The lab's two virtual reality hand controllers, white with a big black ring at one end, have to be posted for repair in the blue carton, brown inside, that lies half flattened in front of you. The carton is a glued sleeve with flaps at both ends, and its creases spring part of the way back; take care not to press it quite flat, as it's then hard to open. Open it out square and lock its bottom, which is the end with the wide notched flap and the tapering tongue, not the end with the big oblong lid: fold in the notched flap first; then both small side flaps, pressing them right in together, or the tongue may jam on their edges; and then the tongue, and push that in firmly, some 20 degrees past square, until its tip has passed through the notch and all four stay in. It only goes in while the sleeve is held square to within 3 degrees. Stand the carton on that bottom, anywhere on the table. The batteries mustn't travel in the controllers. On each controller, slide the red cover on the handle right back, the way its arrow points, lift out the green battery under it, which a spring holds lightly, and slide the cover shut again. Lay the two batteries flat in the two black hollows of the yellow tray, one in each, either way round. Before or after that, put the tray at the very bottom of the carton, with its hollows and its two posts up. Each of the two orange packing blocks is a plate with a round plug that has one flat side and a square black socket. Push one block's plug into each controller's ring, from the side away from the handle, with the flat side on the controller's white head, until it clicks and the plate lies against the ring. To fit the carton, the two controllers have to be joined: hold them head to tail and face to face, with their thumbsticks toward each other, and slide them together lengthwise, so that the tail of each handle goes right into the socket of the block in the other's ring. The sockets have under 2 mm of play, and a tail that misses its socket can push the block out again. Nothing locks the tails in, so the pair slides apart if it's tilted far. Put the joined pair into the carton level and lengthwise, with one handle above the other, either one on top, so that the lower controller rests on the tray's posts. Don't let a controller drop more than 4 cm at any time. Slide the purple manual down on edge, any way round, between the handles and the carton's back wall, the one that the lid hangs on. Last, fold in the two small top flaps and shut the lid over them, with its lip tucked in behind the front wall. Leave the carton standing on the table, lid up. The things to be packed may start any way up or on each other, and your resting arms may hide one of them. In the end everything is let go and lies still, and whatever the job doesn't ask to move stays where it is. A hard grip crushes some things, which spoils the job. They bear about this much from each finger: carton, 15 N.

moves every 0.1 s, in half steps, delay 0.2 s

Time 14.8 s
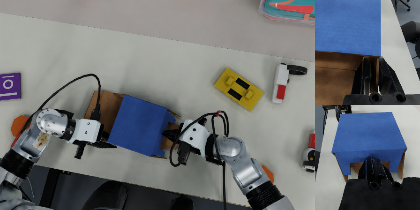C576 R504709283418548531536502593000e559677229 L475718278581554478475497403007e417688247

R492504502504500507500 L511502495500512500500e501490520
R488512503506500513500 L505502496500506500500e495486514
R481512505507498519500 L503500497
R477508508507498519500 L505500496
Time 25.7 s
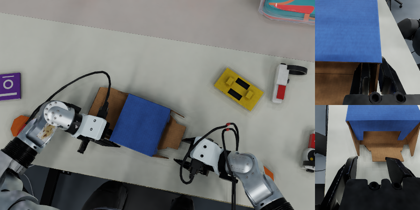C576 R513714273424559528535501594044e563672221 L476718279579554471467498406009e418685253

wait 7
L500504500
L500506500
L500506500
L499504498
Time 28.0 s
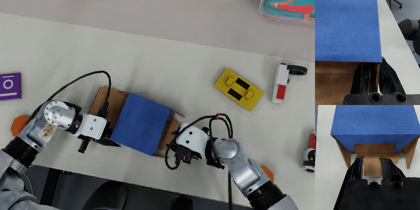C576 R507715281429565527536502593023e560674230 L477718279579554471467498406009e418686253

R481530514500502492500
R477524515500500494500
R489522511500500494500 L499502498e495490504
R494520508 L498500499e493488504
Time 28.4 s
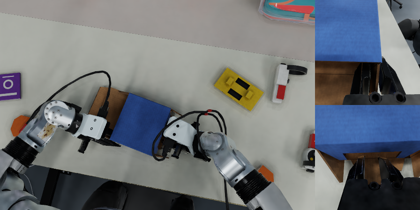C576 R503721284433570525538503592020e556677236 L477718279579554471467498406009e418685253

R498514507 L498498499498500501509
R499506504 L499496498498500499509
R501506502 L496494507499500498505
R500506500 L494492514
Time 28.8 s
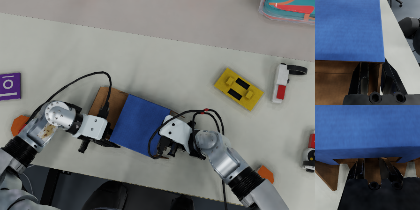C576 R501723285434570526539503592020e554678237 L477719279578555471467497406014e418684254

R500506500 L494492514501502498500
R500506500 L495492514
R502504499 L496492516501504496500
R502504499 L498492515
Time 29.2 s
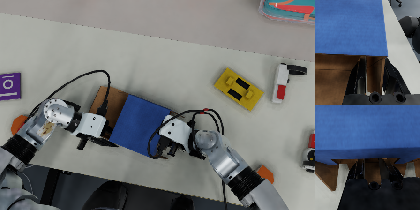C576 R501723285434570526538502592020e554679237 L475720280577555469466496406016e418684255

R502504499 L497492513e499486513
R502504499 L498492509e496484509
R501504498 L500490506
R501504498 L504490505
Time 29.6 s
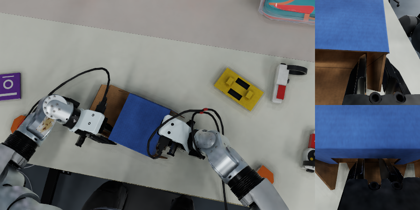C576 R501723285434571526538502592020e554678238 L474720281577555468464495407016e419684256

R502504499 L502490508503500497495
R502504499 L502490508503500497495
R501504498 L502490508503500497494
R503504497 L502492506
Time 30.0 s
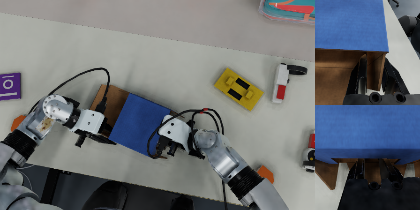C576 R501723285434571526538502592020e553678238 L474720281577555467464495407014e419683257

R503504497 L502494506
R503504497 L499496502
R503504497 L499496502
R503504497
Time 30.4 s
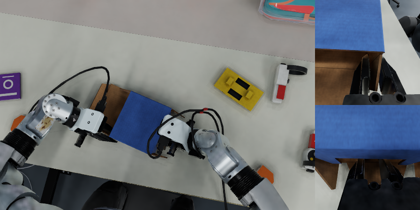C576 R501723285434571526538502592020e553679238 L475719282578554468464496407009e419683257

R501504498
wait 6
L500502500
L500506500
L500504500
L500504500
L500504500
